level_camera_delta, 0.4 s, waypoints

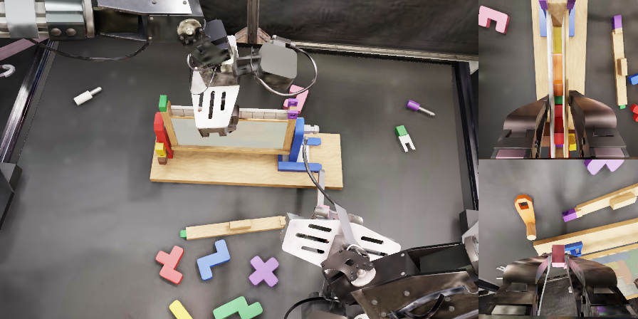R 121 606 193, -6 80 60, -97 -19 16, 15. L -21 567 338, 16 99 -2, -6 -1 -100, 19. Camera 699, -1 90 43, 100 1 0

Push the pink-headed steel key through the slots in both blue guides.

R498539499506490484485 L496510500499499503481
